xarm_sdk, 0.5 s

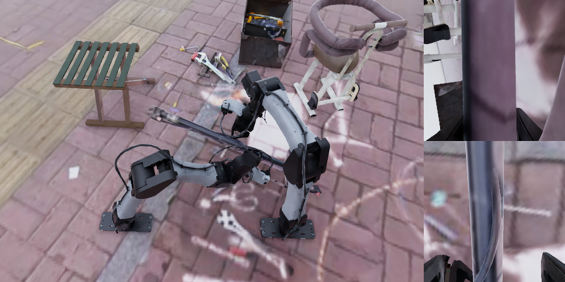R 317 -104 206, -3 40 -92, 95 -28 -15, 75. L 261 -199 100, 68 -60 -42, -30 30 -91, 36. Camera -183 -34 963, 51 2 -86, 4 -100 -1
right.set_servo_cartesian([317.0, -104.4, 206.1, -170.5, -21.6, 70.3])
right.set_gripper_position(648)
left.set_servo_cartesian([261.0, -198.6, 100.5, -114.9, 1.1, -132.3])
left.set_gripper_position(312)

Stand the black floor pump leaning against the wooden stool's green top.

right.set_servo_cartesian([336.8, -193.8, 260.1, -181.1, -26.5, 67.1])
right.set_gripper_position(652)
left.set_servo_cartesian([270.6, -207.9, 148.8, -107.5, 1.7, -131.1])
left.set_gripper_position(0)
